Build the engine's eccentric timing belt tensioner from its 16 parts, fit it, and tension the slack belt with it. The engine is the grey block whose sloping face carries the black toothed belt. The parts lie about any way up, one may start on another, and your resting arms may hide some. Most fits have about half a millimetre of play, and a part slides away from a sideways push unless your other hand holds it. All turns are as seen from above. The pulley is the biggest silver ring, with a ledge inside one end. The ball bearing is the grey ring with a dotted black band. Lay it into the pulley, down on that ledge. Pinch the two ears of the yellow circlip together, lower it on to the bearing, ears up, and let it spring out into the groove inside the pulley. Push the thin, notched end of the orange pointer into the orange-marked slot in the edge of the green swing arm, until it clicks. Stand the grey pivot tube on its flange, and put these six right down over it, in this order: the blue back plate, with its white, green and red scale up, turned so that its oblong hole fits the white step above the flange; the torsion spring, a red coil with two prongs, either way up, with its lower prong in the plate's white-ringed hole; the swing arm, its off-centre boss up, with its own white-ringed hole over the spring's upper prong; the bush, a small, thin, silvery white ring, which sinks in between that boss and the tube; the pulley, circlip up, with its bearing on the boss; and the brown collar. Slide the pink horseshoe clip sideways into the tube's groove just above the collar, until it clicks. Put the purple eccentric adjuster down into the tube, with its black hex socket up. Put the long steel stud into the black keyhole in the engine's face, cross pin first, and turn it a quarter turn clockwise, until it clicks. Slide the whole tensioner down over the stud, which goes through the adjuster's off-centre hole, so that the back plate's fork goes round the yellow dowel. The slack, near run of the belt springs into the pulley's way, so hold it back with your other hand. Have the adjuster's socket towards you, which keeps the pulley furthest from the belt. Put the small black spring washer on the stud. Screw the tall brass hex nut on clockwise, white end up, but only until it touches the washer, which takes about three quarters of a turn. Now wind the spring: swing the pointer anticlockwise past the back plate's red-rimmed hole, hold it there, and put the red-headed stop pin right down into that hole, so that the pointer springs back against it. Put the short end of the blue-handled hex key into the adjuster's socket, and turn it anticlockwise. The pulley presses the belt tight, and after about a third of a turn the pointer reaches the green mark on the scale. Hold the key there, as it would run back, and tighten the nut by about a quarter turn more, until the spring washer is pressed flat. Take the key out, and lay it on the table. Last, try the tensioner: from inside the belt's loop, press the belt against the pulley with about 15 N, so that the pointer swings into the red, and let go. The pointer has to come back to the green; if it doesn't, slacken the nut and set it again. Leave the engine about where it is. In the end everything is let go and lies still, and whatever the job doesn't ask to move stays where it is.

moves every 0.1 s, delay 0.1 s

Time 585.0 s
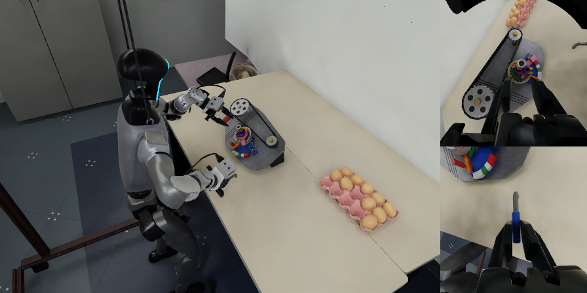C542 R502702427545568559561525425012e470642367 L509676478579557479447547429031e451675500

R496503499
R496503499
R496503499
R496503500
R496503499
R496503499
R496503499
R496503500
R496503499
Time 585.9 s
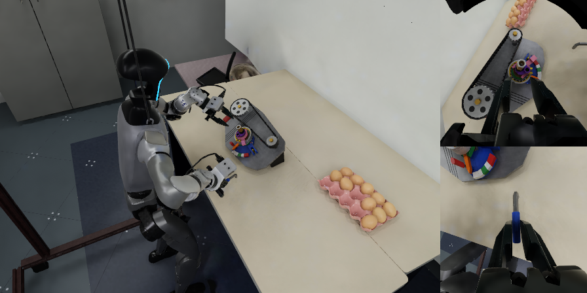C542 R502702427545568559561525425012e470643367 L509676478579557479447547429031e451675500

R496496508502503501490
R497490516502505499490
R494484537504505496490
R491484549504504494490
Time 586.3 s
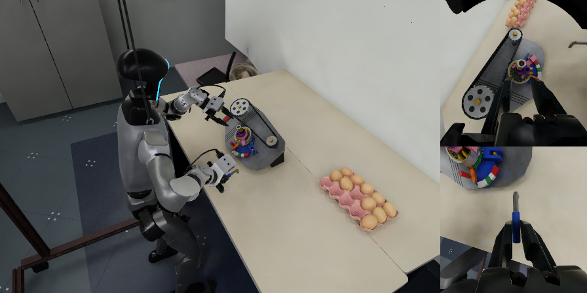C542 R504697434552562559558525422012e472651370 L509676478579557479447547429031e451675500

R486483556504501491490
R484485553501500488490
R486485544501499486490
R488486537502499486490
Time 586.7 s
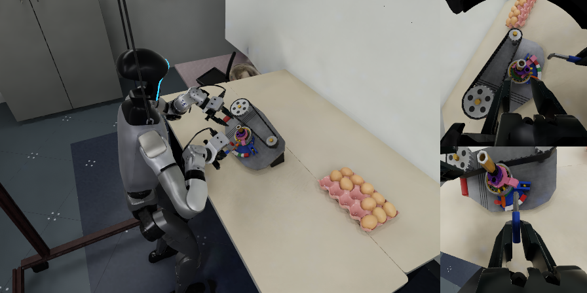C542 R501689453560550563560524424012e478671380 L509676478579557479447547429031e451675500

R493496523501500490490
R496501518501499493490
R498504508499499496490
R496502506500498498490
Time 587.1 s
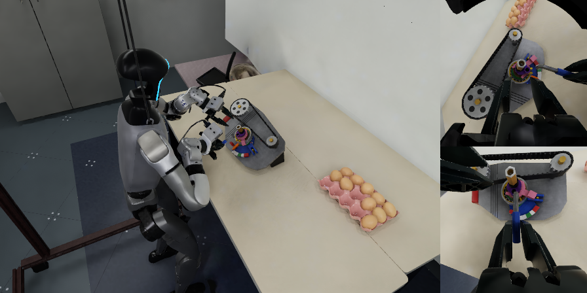C542 R500687461566541563561519423012e480679391 L509676478579557479447547429031e451675500

R495501503
R495500503
R495500503
R494501503
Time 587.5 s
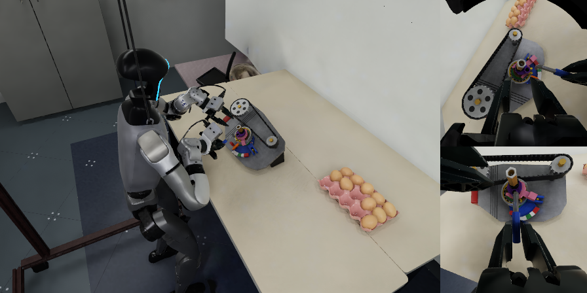C542 R500687462567540562561517423012e480680392 L509676478579557479447547429031e451675500

R494501503
R494501503
R494501503
R494501503
R494501503
R494501503
R495500503
R497500502
hold
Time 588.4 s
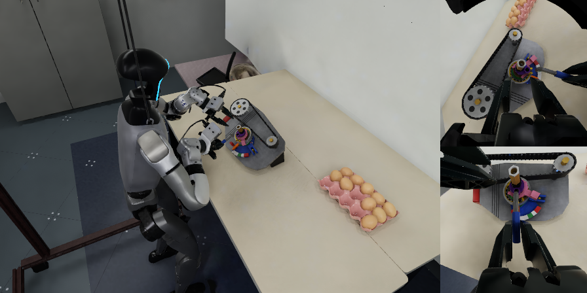C542 R499687462566540564562518424012e480680392 L509676478579557479447547429031e451675500

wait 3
R504499504501500500490
R508499507502502500490
R511499507502502500490
R510498506
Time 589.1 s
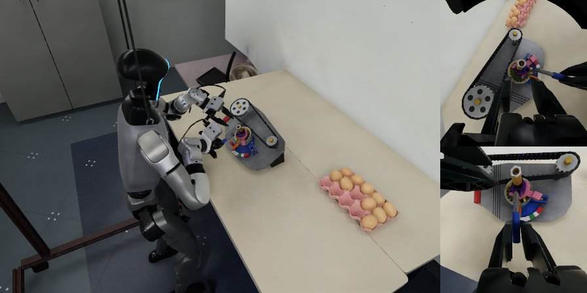C542 R500687464566540564562520424012e480680393 L509676478579557479447547429031e451675500

R510498504
R508498503
R505499502
R503499501
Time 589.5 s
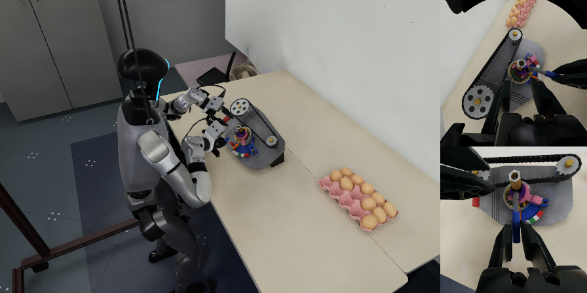C542 R503687465566539564562519424012e481680394 L509676478579557479447547429031e451675500

R502499501
R502499501
R502498501
R502498500
R502498500
R502498500
R501499500
hold
hold
R502498500
R501498500
R501499500
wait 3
R503498501
R504498502
R504500502
R502502501
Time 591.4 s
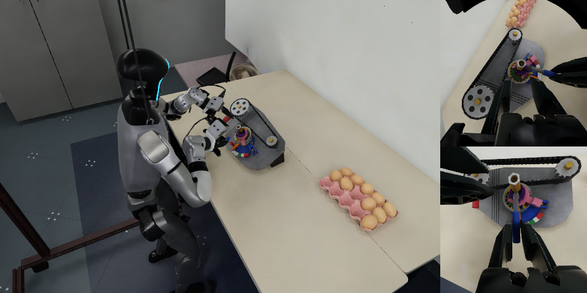C542 R504687466567539564562519424012e481679395 L509676478579557479447547429031e451675500

R501501501
hold
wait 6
R501501500
R501502501
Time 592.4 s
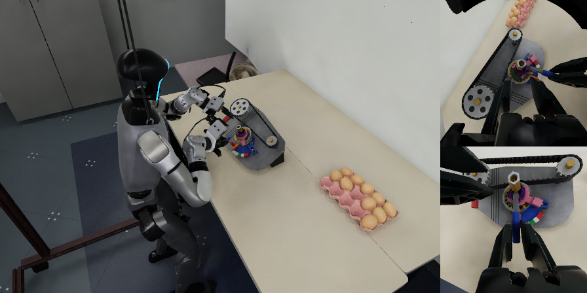C542 R504687466566539564562520424012e481679395 L509676478579557479447547429031e451675500

R501503501
R502504501
R502505500
R503506500
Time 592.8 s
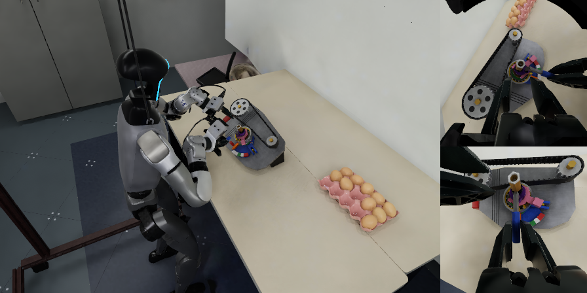C542 R504687466566538564562520424012e481680395 L509676478579557479447547429031e451675500

R503506500
R503506500
R503506500
R504506499
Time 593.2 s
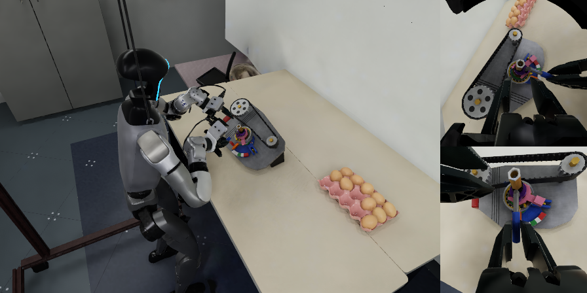C542 R504688467566538565563520425013e481680395 L509676478579557479447547429031e451675500

R504505499
R503503498
R503502498
R502501498
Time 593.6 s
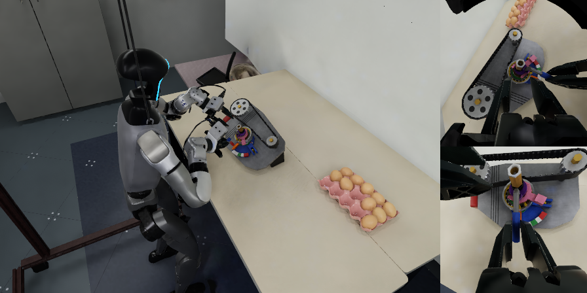C542 R505689467566539565563520425012e481680395 L509676478579557479447547429031e450675500

R502501498
R502501498
R502501498
R502501498
R502501499
R502501499
R502501499
R502501498
R502501498
R502501499
R502501498
R501501497 L499499502
R500500497 L498498504
R499499496 L497496506
R498498496 L496496506
R498498497 L497497504
R498499498 L498499501
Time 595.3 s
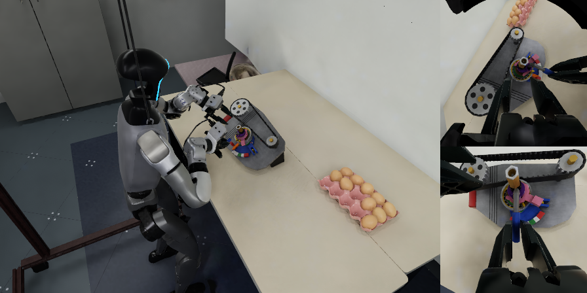C542 R505689466567539564562519424012e481680394 L508675480579557479447547429031e450675501

hold
hold
R498501500
R498501500
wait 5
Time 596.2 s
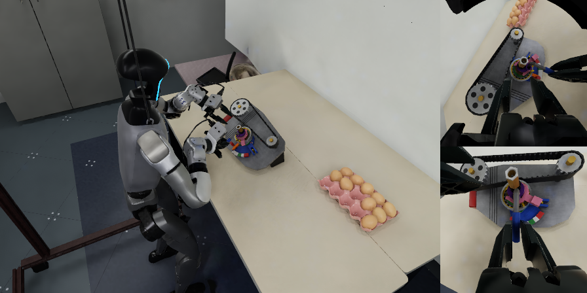C542 R505689466567539564561519424012e481680394 L507674480579557479447547429031e450675502

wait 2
R499499500498500502490
R499498499496499504490
R500496500494498505490
R500496500494498505490
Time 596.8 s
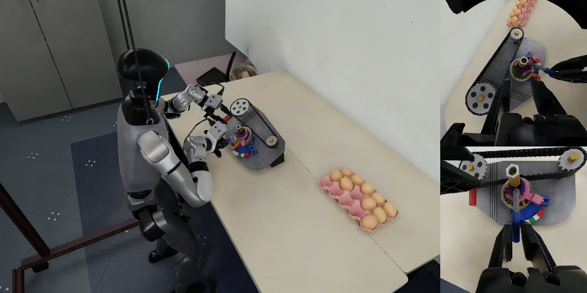C542 R504689466565543563561519423012e482679395 L507674480579557479447547429031e450675502

R500497500494498505490
R501498499494499505490
R503498498494499504490
R503499498494500504490
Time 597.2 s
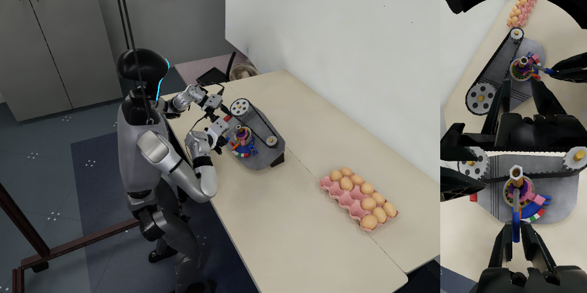C542 R503687466560551562563518424012e486676397 L507674480579557479447547429031e450675502

R503499499496500503490
R503499500
R503499500
R503498500
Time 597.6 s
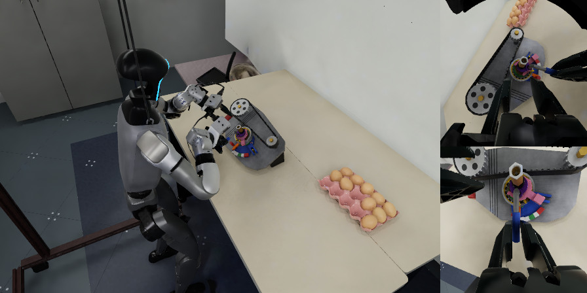C542 R503687466558556560563517424012e487675398 L507674480579557479447547429031e450675502

R503498500
R503498500
R503498500
R503498500
R503498500
R503498500
R503498500
R503498500
R503498500
R502499500
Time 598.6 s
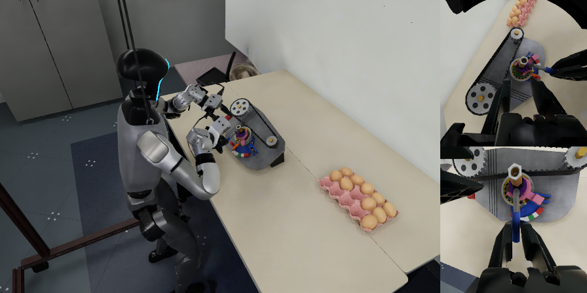C542 R504687466558555559562516424012e487674398 L507674480579557479447547429031e450675502

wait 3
R501500501
R501501501
R500502501
R499502502
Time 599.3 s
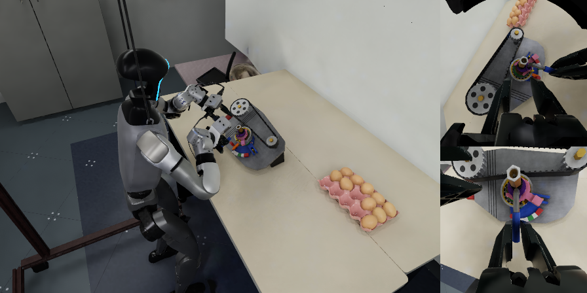C542 R504687466559555559562516423012e488674398 L507674480579557479447547429031e450675502

R500503501
R500503501
R500503500
R500503500
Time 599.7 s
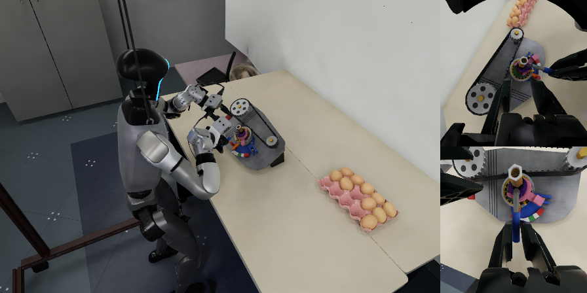C542 R504687466558555560562517424012e487674398 L507674480579557479447547429031e450675502

R500502500
R500502500
R500503500
R500502500
R500502500
R500502500
R500502500
R500502500
R500502500
R501502499
R501502499
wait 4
R500502499
R500502498
R500503498
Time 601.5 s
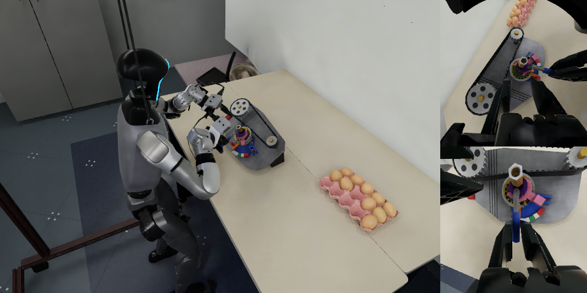C542 R504688466558555560563517424012e487675398 L507674480579557479447547429031e450675502

R500503498
R500503498
R500503498
R500504498
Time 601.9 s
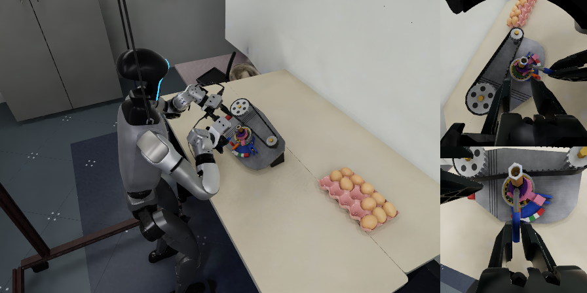C542 R504688466558555560563517424012e487675398 L507674480579557479447547429031e450675502

R500504498
R501503498
R501503498
R501503498
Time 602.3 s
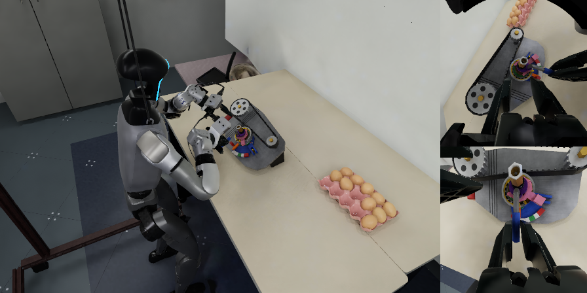C542 R504688466558554560563517424012e487675398 L507674480579557479447547429031e450675502

R501503499
R501503499
R501503500
R501503500
R500503500
R500503499
R500503499
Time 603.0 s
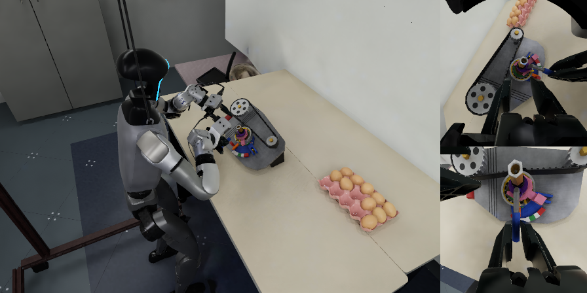C542 R504689466558555560563517424012e487675398 L507674480579557479447547429031e450675502

R501503498
R501502498
R501500499
hold
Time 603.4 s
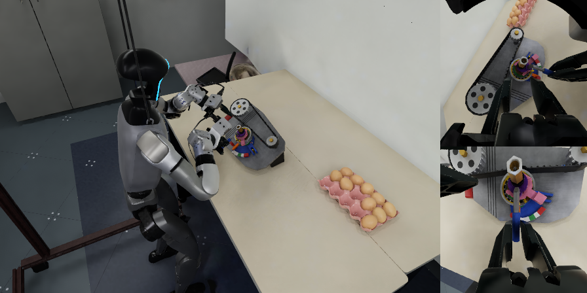C542 R504689466558555560562517424012e487675398 L507674480579557479447547429031e450675502

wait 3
R500499499499500500490 L500499502
R500498499498500502490 L499498503
R500498499497499503490 L499498504
R500498499497499503490 L499498503
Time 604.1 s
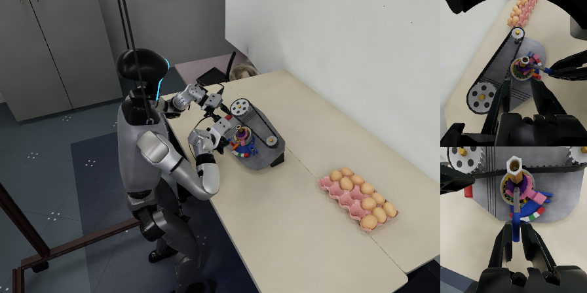C542 R505689466557557559562516424012e487675398 L507674481579557479447547429031e449674502

R500498499498499503490 L499498502
R500497499498500504490 L499498501
R500497499497500504490
R500498499497500504490
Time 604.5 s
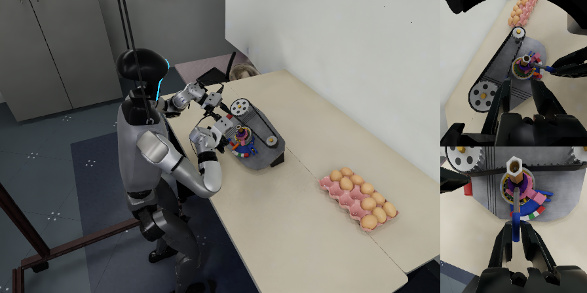C542 R504689466555561558563516424012e489673399 L507674482579557479447547429031e449674503

R501499499498500503490
hold
R501500499500498501490
R502500499500496501490
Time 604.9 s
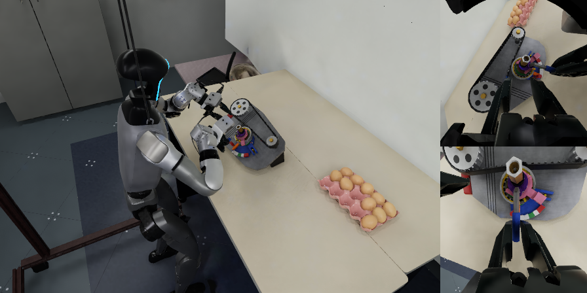C542 R504688466552563557563517424012e490672399 L507673482579557479447547429031e449674502

R501500499499497500490e501497497 Le500504496
R501501499498500500490 Le500504496
R501501500498503500490 L501499503
R500501501498505500490 L500501503
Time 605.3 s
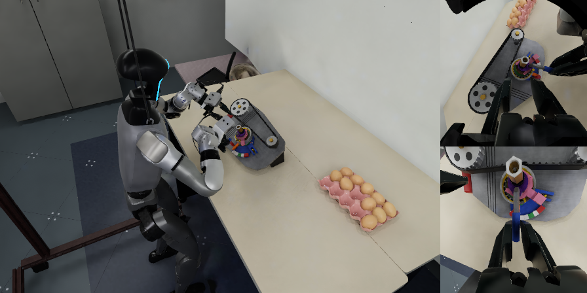C542 R505689466551564558564516425012e490671399 L507673481579557478446546430031e449674502

R500500502500505502490 L500501502
R500501502502504503490 L501501502
R500501501503501503490
R500501501503500503490
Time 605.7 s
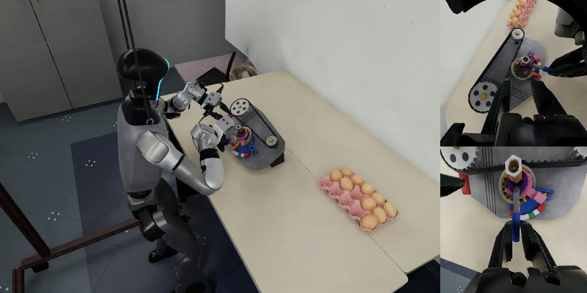C542 R505689466552565555560518422012e490672401 L507673482579557478446546429031e449675502

R500501499500498501490
R501501498497498499490
R501501498495497499490
R502501498495498499490
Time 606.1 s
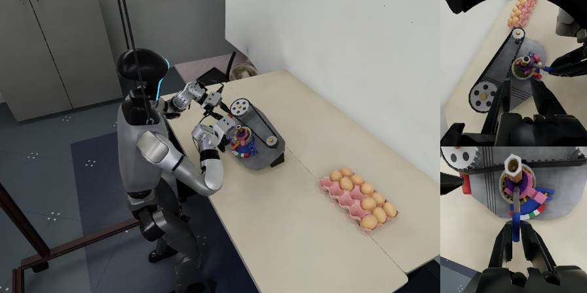C542 R505689466552565556562516423012e489674401 L507673482579557478447547429031e449675502

R502501499498499501490
R501501500500501502490
R501501500501501503490
hold
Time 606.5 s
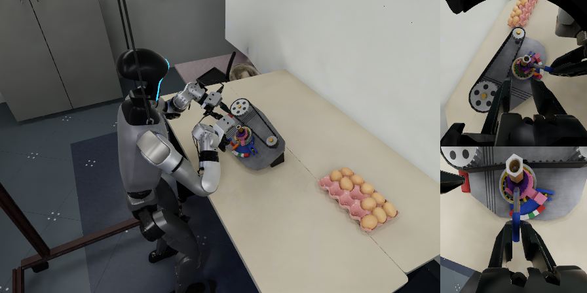C542 R505689466551566556563516424012e486678404 L507673482579557479447547429031e449675502

Re502498498
Re502497498
Re503497498
hold
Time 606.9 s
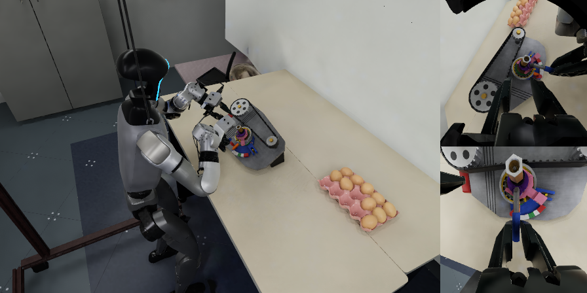C542 R505689466550566556563517424012e486678404 L507673482579557479447547429031e449675502

hold
R500502500
R500502500501500502490
R500502500e505494494
R500503500499501501490e506492495
R500503500e508490496
R500503501498502500490
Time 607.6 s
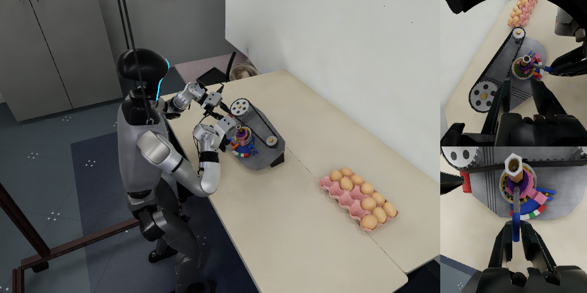C542 R505689466550566556563517424012e486678403 L507673482579557479447547429031e449675502

R501502501
R501502500500500501490
R501502500
R501502500e504494495
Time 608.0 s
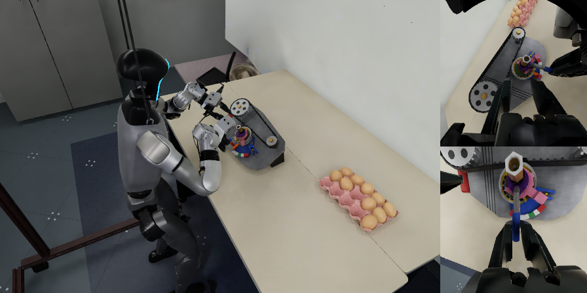C542 R505689466550566556562517424012e488676403 L507673482579557479447547429031e449675502

R501502500e504494496
hold
hold
hold
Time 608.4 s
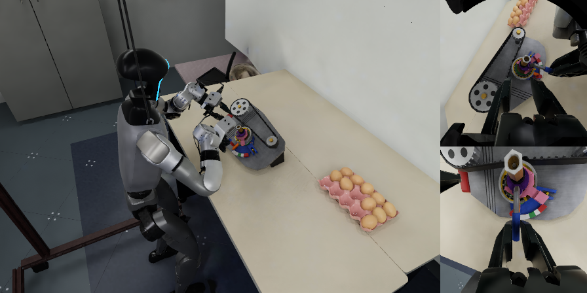C542 R505690467550566556562518424012e488675402 L507673482579557479447547429031e449675502

hold
R501501499499501500516
R501501499499501500516
R500500500500500500512
R499499501
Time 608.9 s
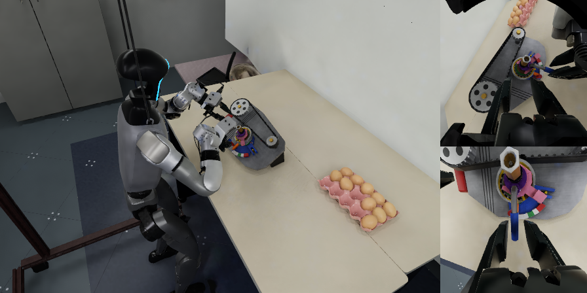C542 R505690466550567555561517423026e488675402 L507673482579557479447547429031e449675502

R499499501
hold
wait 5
R500499500500498494500
R500500500500497489500
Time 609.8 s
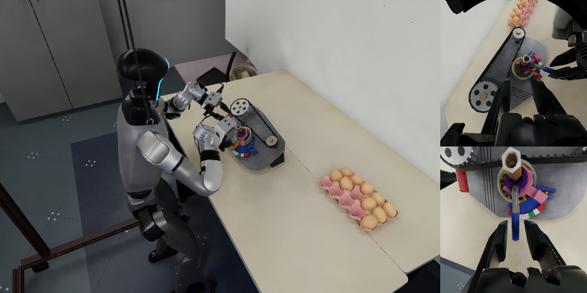C542 R505690466550566556562517423026e488675401 L507673482579557479447547429031e449675502

R500501500500495483500
R499501501500494481500
R500500500500493479500
R500499499500493479500
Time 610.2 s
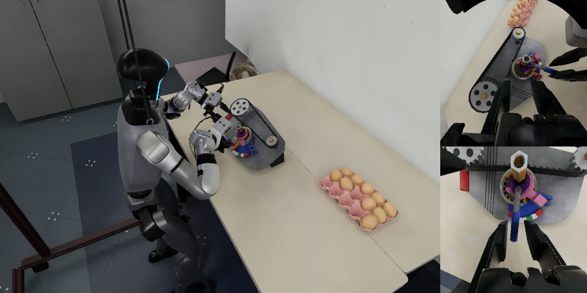C542 R505691466559554560569503428026e486677398 L507673482579557479447547429031e449675502

R501499498500492479500
R501499498500491479500
R505498494498488483500
R508497490497485487500
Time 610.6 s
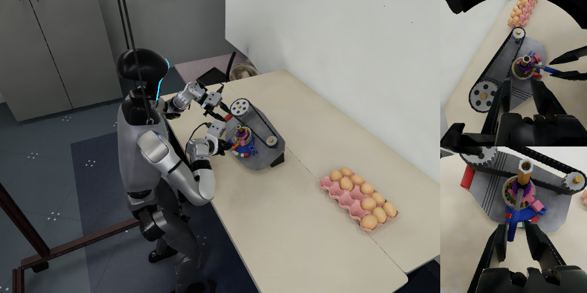C542 R506691464564540566576485436026e484675392 L507673482579557479447547429031e449675502

R511496489495482491500
R512495491496481493500
R514493493496481493500
R515493493496481493500
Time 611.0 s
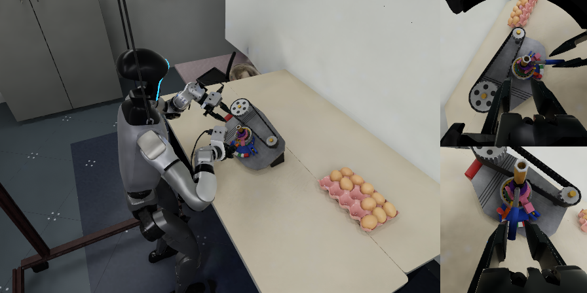C542 R511690460551539576586473456026e484666383 L507673482579557479447547429031e449675502

R515493494495481493500
R516492496495481493500
R516491498495481493500
R517491497494482493500
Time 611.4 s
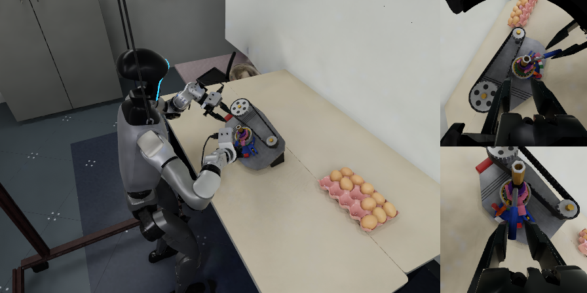C542 R514689458536542583591466477026e484659379 L507673482579557479447547429031e449675502

R517492497493482493500
R517493497492483493500
R518492499490484493500
R518492500489484494500
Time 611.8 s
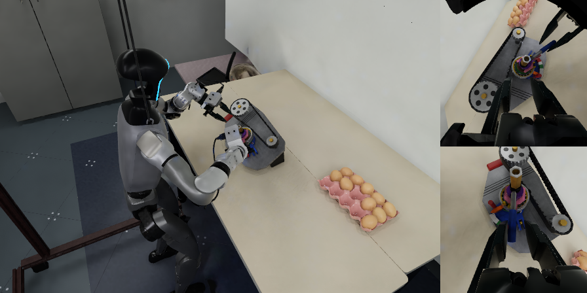C542 R520685458518548586590457505026e487655381 L507673482579557479447547429031e449675502

R517493501488485494500
R517494500487486494500
R516493502487486493500
R516493502488486492500
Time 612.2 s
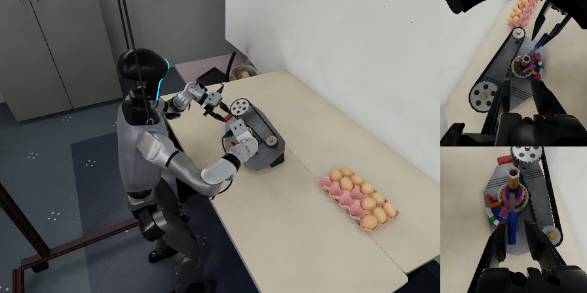C542 R524683459504560580583454531026e492653388 L507673482579557479447547429031e449675502

R516493504488486492500
R516492504488487492500
R514492504490490493500
R512493503492492494500
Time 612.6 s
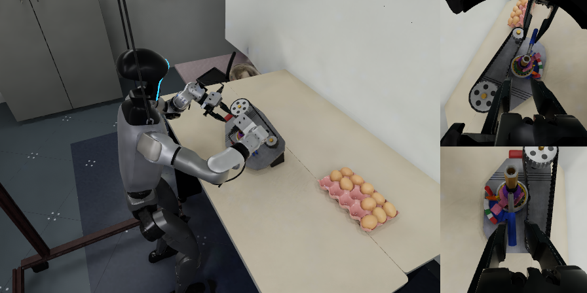C542 R527681462496570572572452550026e496651395 L507673482579557479447547429031e449675502

R510494503495495496500
R509494503496497497500
R507494503497498497500
R507493504498498497500
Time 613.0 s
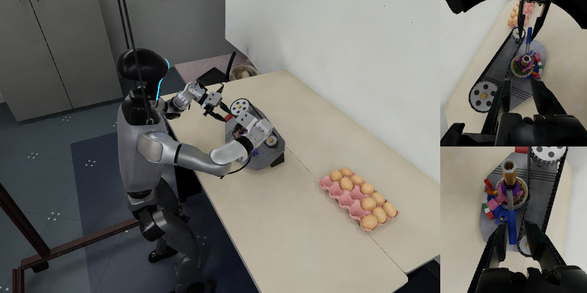C542 R530680463494576565566454559026e498649401 L507673482579557479447547429031e449675502

R506493504498497497500
R506492505499497497500
R505493504
R504493503
